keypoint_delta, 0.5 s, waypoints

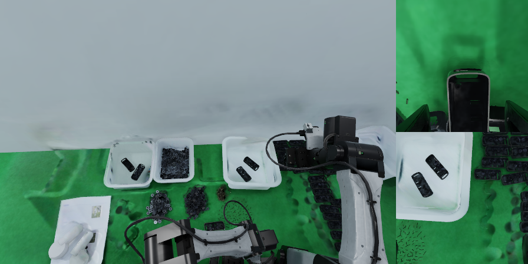R 336 577 344, -3 87 49, 100 1 3, 98. L 102 847 117, -16 99 5, -11 3 -99, 59. Camera 884, 0 78 63, 100 1 0

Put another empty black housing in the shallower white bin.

R500500500495500500504500500 L493508502492497491494501500
